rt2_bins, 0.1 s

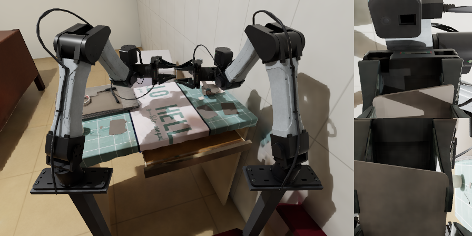R 378 -6 170, 0 100 -1, -3 -1 -100, 53. L 406 13 172, 1 -100 0, 1 0 100, 44. Camera -353 16 521, 79 -2 -62, -2 -100 1

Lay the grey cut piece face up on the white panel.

0 128 128 128 128 128 127 138 128 128 128 128 128 128 153
